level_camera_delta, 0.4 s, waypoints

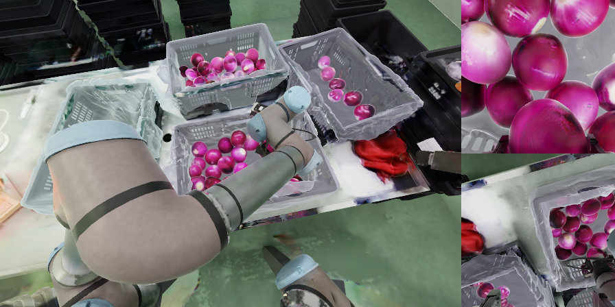R 358 276 94, 0 88 47, -100 -4 8, 88. L 129 682 378, -17 96 21, -90 -6 -43, 74. Camera 835, -3 93 36, 100 3 0

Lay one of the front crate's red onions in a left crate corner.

L427368488500499499460
